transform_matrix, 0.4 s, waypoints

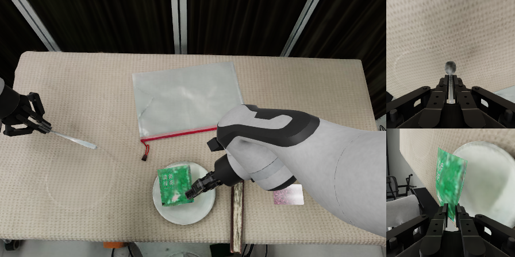R 297 -28 80, -36 67 -65, 31 -57 -76, 11. L 455 382 121, -15 -38 -91, 94 -35 -1, 6. Camera 188 -16 860, 35 -1 -94, 3 -100 2
right matrix: 0.881 0.307 -0.360 0.297 0.473 -0.568 0.674 -0.028 0.003 -0.764 -0.645 0.080; gripper: 0.011
left matrix: 0.314 0.938 -0.148 0.455 0.855 -0.347 -0.385 0.382 -0.412 -0.006 -0.911 0.121; gripper: 0.006

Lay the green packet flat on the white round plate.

right matrix: 0.856 0.343 -0.386 0.282 0.517 -0.569 0.639 -0.044 -0.001 -0.747 -0.665 0.064; gripper: 0.000
left matrix: 0.290 0.947 -0.137 0.450 0.857 -0.321 -0.403 0.373 -0.425 0.000 -0.905 0.122; gripper: 0.000
